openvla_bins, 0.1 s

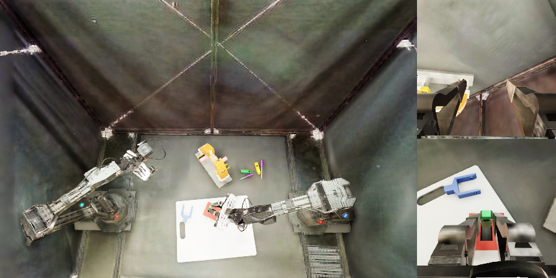R 15 310 1102, -59 9 80, 42 -82 40, 16. L -266 116 1138, 42 0 91, -70 -64 32, 56. Camera 1247, 0 -44 -90

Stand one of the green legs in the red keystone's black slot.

128 129 130 128 128 128 41 128 128 128 128 128 128 255
